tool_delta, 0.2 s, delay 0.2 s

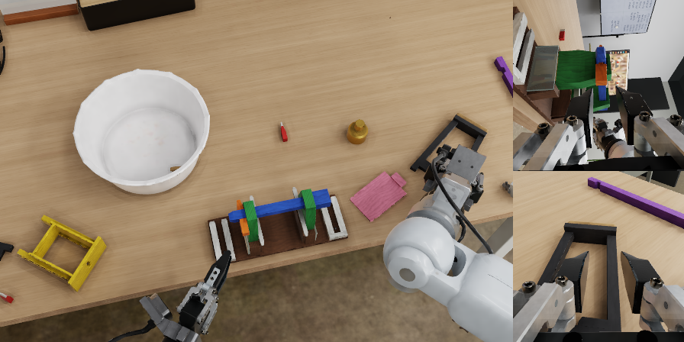R 365 963 519, 47 43 77, 86 0 -51, 29. L -46 913 311, 45 0 89, -1 -100 0, 22. Camera 1010, 0 89 45, 100 0 0

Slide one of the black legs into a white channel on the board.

R492508503498498501501 L500500500500500500501
